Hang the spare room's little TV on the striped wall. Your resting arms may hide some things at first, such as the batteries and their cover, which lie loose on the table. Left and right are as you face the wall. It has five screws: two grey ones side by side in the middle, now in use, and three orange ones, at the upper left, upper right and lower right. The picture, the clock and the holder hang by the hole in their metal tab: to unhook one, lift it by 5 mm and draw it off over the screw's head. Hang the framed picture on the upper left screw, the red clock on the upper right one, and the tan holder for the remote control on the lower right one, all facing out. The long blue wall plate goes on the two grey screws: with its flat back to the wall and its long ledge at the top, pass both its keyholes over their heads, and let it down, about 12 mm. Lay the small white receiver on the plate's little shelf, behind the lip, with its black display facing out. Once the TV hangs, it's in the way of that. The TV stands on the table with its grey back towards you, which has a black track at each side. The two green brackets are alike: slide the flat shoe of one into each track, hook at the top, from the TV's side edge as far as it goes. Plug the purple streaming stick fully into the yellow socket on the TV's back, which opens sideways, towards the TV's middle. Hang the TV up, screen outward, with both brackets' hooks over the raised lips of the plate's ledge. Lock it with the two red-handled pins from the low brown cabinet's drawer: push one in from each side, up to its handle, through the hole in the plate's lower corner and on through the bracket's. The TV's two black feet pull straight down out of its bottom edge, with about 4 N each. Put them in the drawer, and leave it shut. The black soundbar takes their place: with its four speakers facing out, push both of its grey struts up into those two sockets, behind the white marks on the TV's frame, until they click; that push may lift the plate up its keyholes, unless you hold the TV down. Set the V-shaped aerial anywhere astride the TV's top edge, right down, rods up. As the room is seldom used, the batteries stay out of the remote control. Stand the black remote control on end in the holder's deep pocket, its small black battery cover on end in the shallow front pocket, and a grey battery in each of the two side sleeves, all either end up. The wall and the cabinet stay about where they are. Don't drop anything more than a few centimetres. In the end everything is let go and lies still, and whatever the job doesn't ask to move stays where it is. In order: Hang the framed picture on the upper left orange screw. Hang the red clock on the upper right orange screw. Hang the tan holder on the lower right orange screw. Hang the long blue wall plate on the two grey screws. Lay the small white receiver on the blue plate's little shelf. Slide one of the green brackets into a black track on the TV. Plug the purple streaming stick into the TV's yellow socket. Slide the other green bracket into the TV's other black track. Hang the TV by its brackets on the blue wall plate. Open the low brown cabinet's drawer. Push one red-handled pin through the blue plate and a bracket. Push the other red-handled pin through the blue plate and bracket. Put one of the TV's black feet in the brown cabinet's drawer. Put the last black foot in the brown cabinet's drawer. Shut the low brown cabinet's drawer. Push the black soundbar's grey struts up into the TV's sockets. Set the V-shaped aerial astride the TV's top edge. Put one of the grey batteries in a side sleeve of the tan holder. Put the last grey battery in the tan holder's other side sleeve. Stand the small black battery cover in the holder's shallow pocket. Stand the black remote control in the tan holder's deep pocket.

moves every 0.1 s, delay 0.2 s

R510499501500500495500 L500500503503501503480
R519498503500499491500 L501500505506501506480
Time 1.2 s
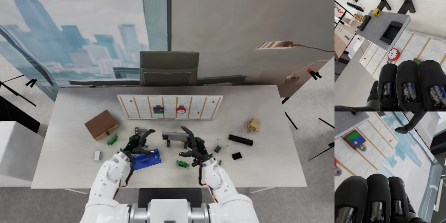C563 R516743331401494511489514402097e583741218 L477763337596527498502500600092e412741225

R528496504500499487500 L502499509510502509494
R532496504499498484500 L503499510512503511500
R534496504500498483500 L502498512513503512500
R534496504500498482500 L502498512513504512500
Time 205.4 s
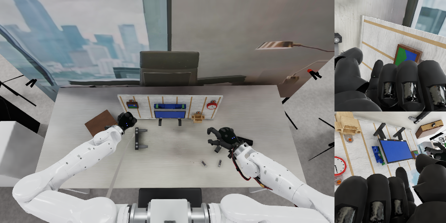C563 R551739336415552504504514401023e627677245 L439763368483593533555481581027e379693267

L470528494497507502500
L470528495497506503500e499506494
L471529494496506503500e500507497
L473528494497506503500
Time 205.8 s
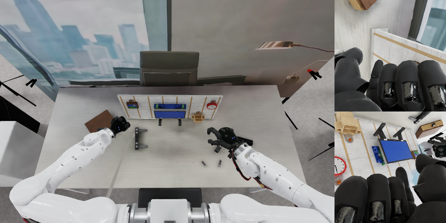C563 R551739336415552504504514401023e627677245 L428774366484594531564486575027e378693264

L474528494497506504500
L475530494497506504500
L477528495497506503500
L480524495497505503500
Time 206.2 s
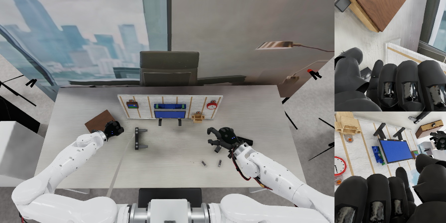C563 R551739336415552504504514401023e627677245 L418783364482594530571491570027e378695264

L484520496498504503500
L488516496499504502500
L492511497
L493509498499502501500
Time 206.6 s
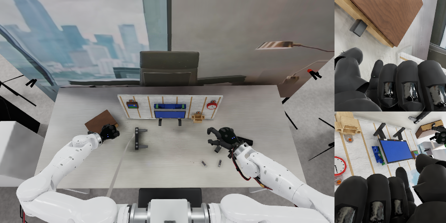C563 R551739336415552504504514401023e627677245 L410792362480594528577497564027e379697266

L495509498
L495509498499502501500
L496508498
L496507498499501500500
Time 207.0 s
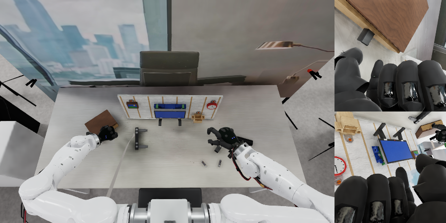C563 R551739336415552504504514401023e627677245 L407795362480594528578498562027e380698268

L496507498499502501500
L496507498
L499505499
L501503499
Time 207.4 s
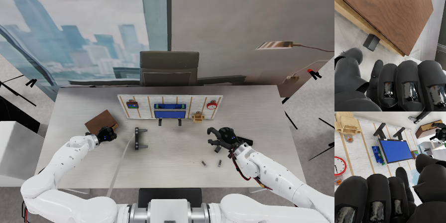C563 R551739336415552504504514401023e627677245 L405797361479594528579500561027e381699268

L502502499
L501501499
L501501499
L501501499
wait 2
L500505503
L498508506
L498508506499499500500
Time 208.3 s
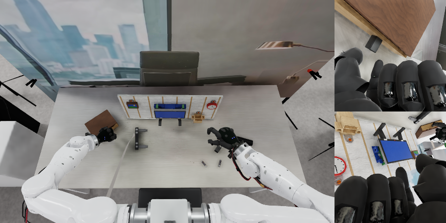C563 R551739336415552504504514401023e627677245 L405798361480594528580500561027e381700269

L498505504
L498504503
L497505503
L496506504
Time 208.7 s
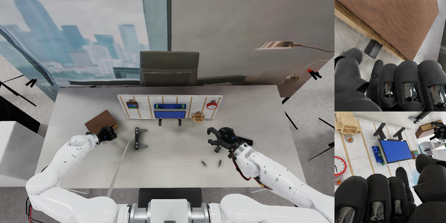C563 R551739336415552504504514401023e627677245 L405800363479594527579500561027e383702271

L497506504
L498503503
hold
hold
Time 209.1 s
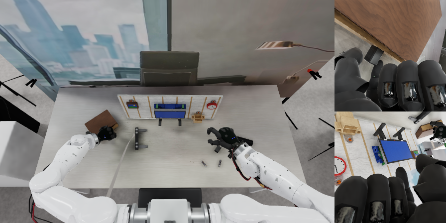C563 R551739336415552504504514401023e627677245 L403802365479594527579500561027e384704273

hold
hold
L500500500500500500472
L500500500500500500472
L500500501500500500489
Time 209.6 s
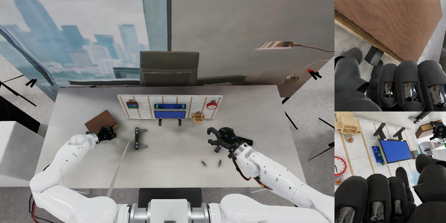C563 R551739336415552504504514401023e627677245 L403802365479594527579500561015e384704273

L500500501500500500489
L500500500501500500489
hold
hold
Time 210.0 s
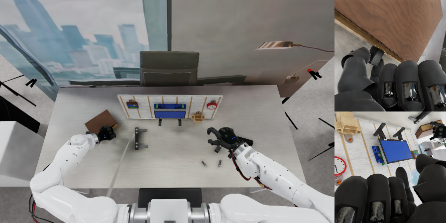C563 R551739336415552504504514401023e627677245 L403803365479594527579500561015e384704273

hold
hold
L503500495
L507500491
L511500485
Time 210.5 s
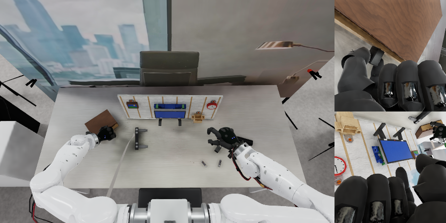C563 R551739336415552504504514401023e627677245 L404803364479594527579500561015e384703272

L514500482
L517500478
L519500475
L519500475
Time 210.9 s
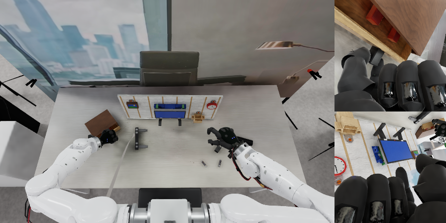C563 R551739336415552504504514401023e627677245 L408803359479594527579500561015e382702269

L517500478
L512500483
L510500486
L508500488
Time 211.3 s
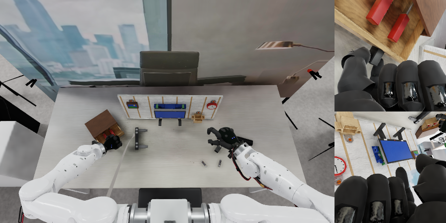C563 R551739336415552504504514401023e627677245 L416803349479594527579500561014e379699264

L507500490
L506500492
L504500495
L504500495
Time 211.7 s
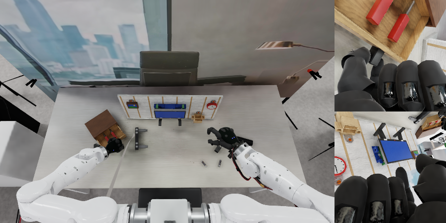C563 R551739336415552504504514401023e627677245 L419803345479594527579500561014e378698262

L504500494
L505500493
L504500494
L502500496
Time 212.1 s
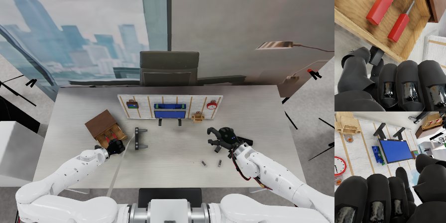C563 R551739336415552504504514401023e627677245 L420803343479594527579500561014e378698262

L501500498
L500500499
hold
L500500500500500500518
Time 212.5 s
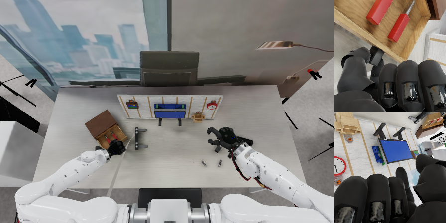C563 R551739336415552504504514401023e627677245 L421803343479594527579500561014e378697261

L500500500500500500518
L500500500500500500512
hold
hold
hold
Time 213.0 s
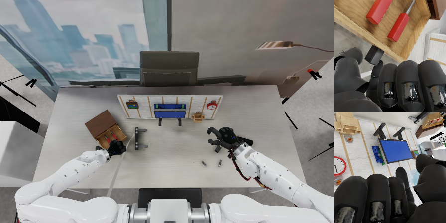C563 R551739336415552504504514401023e627677245 L421803343479594527579500561027e378697261

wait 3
L503495496
L506490492
L509485488
L511482486
L507489491
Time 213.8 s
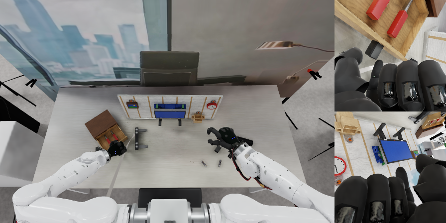C563 R551739336415552504504514401023e627677245 L422800340479594527579500561027e377696259

L503496497
hold
hold
hold
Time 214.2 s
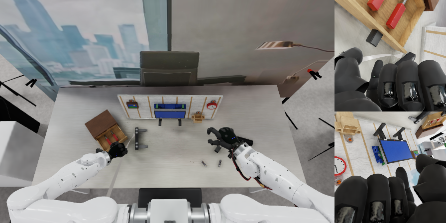C563 R551739336415552504504514401023e627677245 L425796337479594527579499561027e376692257

L502495500499504502500
L503489499498508503500
L505481501498513503500
L505478501497516504500
L506475502497516504500
L506474502497517505500
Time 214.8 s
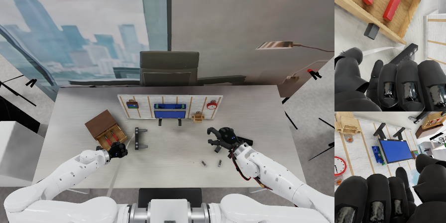C563 R551739336415552504504514401023e627677245 L426791336479594526589507546027e376690256

L506475502497518505500
L506476503498517504500
L506478503498517504500
L505480503497518505500
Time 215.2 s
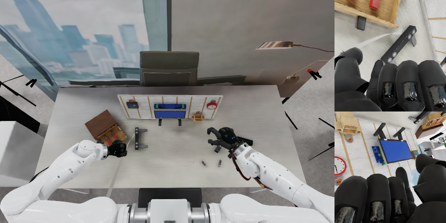C563 R551739336415552504504514401023e627677245 L428783334479594526596515524027e376689257

L504482504497518505500
L504484505497517504500
L503486505497517504500
L502487505497518505500
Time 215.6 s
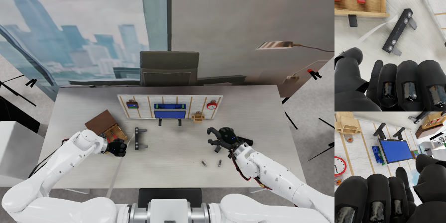C563 R551739336415552504504514401023e627677245 L429777334479594526597523496027e376689261

L502489505497518505500
L502491505496517505500
L500494505496518505500
L500495505497518504500
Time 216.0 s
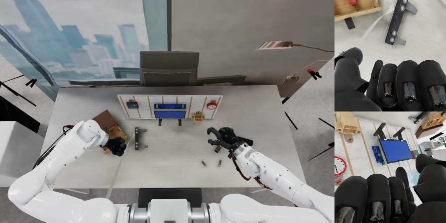C563 R551739336415552504504514401023e627677245 L429772335478594527591530470027e379689269

L499497505496518504500
L498499505496518505500
L497499506496518505500
L495499506496518506500
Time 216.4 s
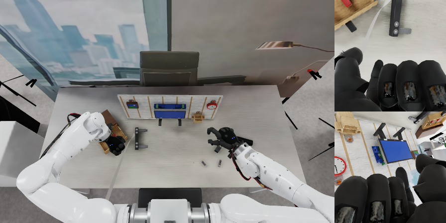C563 R551739336415552504504514401023e627677245 L428771336479594527575533443027e384687280

L491497507497518508500
L492497506497519507500
L492498506497519507500
L492499505496519507500
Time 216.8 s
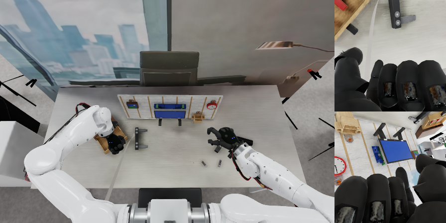C563 R551739336415552504504514401023e627677245 L427771337480594527555533423027e393676292

L493499504496519507500
L492499505496518507500
L493500505496518507500
L493501506497519507500
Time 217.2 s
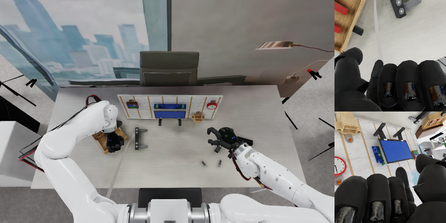C563 R551739336415552504504514401023e627677245 L424771339480594527530532410027e405667302

L495503507496519507500
L495505507496518506500e535497516
L494507508496519506500
L494509508496519507500
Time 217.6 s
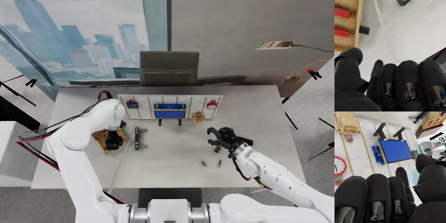C563 R551739336415552504504514401023e627677245 L422772341480594527502528404027e417665309

L496512508496518506500
L497514509495518505500e535510512
L497516510495518506500e539513511
L494516513496519508500
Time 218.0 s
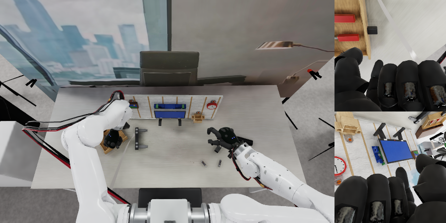C563 R551739336415552504504514401023e627677245 L420776345481594527475522406027e428668313

L496519513496519506500
L497521513495518505500
L498523513495518505500e532525504
L498523512496516505500e533524502
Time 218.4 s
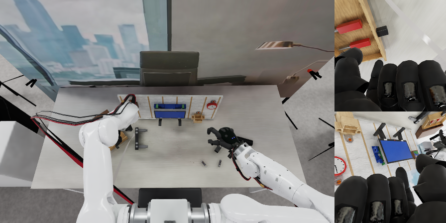C563 R551739336415552504504514401023e627677245 L417783351479594528448513415027e440675316

L497513509498511505500
L498511507498509503500
L498512507498509503500
L500512506498508502500e515515498
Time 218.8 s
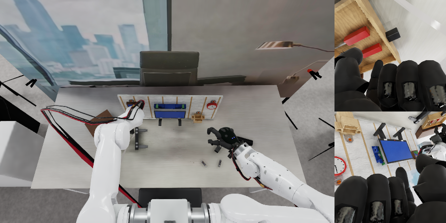C563 R551739336415552504504514401023e627677245 L416789356479594528433507426027e448683317

L500510504498507502500e516512498
L499505504499505502500
L500506503499504501500
L500506504499505501500
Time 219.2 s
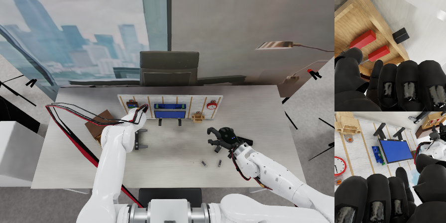C563 R551739336415552504504514401023e627677245 L415793357479594528427504432027e452688316

L500507503498505502500
L500507503498505502500e511510497
L501505503499504501500e511507498
L500501502
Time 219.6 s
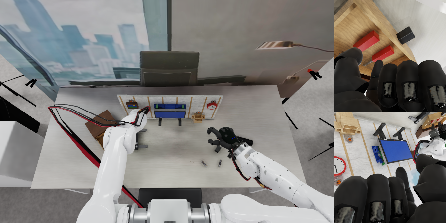C563 R551739336415552504504514401023e627677245 L415795359479594527423501436027e453690316

hold
hold
L502501499
L502501499
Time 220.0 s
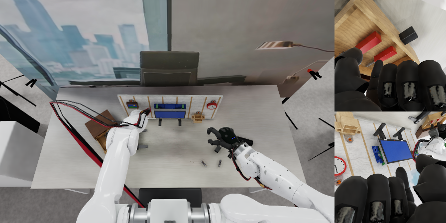C563 R551739336415552504504514401023e627677245 L415796360479594527421500438027e455692315

hold
L500504500
L500506500
L500506499
L499506499
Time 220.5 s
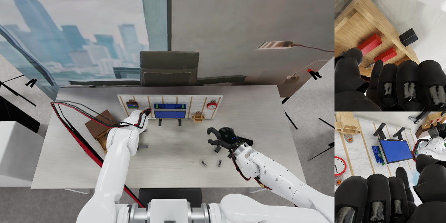C563 R551739336415552504504514401023e627677245 L415797360479594527421501439027e455693315

L499507499
L499506499
L499506499
L498506500
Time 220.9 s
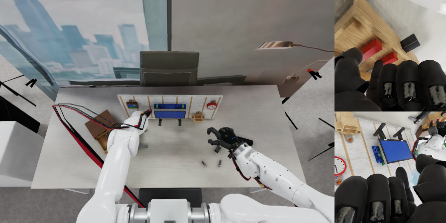C563 R551739336415552504504514401023e627677245 L416800359479594527421501439027e455696315

L498505499
L498505499
L499506500
L499506500
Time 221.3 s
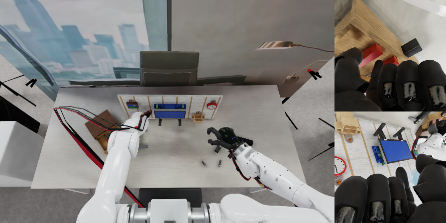C563 R551739336415552504504514401023e627677245 L416802359479594527421501439028e455698314

L499505500
L498504500
L498503499
L500500500
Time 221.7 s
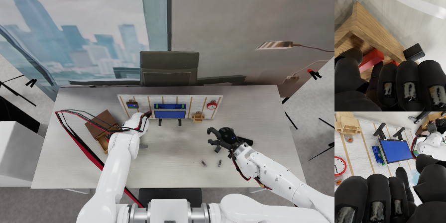C563 R551739336415552504504514401023e627677245 L416804360479594527421500439028e454701313

L500500500
hold
hold
hold
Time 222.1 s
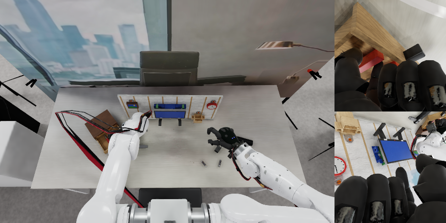C563 R551739336415552504504514401023e627677245 L416804360479594527421500439028e454702313

L500500500500500500471
L500500500500500500471
L500500499500500500491
L500500499500500500491
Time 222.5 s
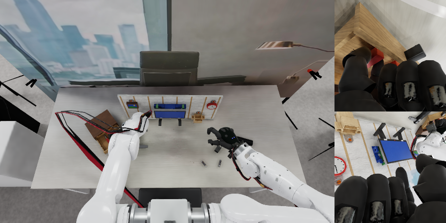C563 R551739336415552504504514401023e627677245 L416804360479594527421500439013e454702313

L500500500500500500491
hold
hold
hold
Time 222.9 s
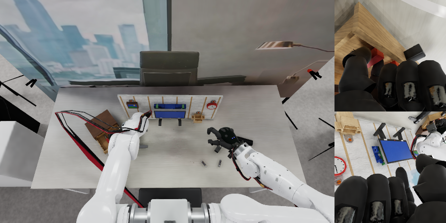C563 R551739336415552504504514401023e627677245 L415804360479594527421500439012e455699314

hold
L500488500
L500475500
L500466503
L501466503
L501479502
L501492503
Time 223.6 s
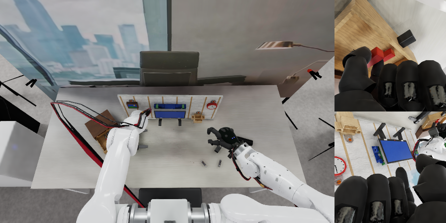C563 R551739336415552504504514401023e627677245 L415793359479594527421500438012e455691315

hold
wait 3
L500485500
L500471500
L500466503
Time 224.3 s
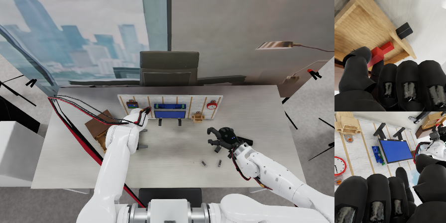C563 R551739336415552504504514401023e627677245 L415790359479594527421500438012e456684316

L500469502
L500482501
L500493501
hold
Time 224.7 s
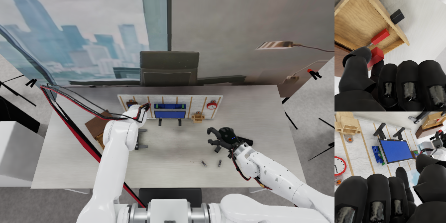C563 R551739336415552504504514401023e627677245 L415779360479594527421500438012e457675316

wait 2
L499499500501499500491e499498500
L496498497501497499491e497496500
L490496494502493498491e493493500
L483493491503489497491e489489500
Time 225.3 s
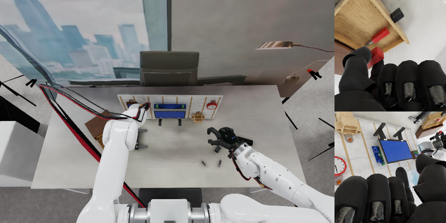C563 R551739336415552504504514401023e627677245 L415779359479594527422501438012e456674316

L478490488504485496491e485486500
L476488485506481495491e481483499
L475487483507479494491e478480498
L475486480507476493491e475478496
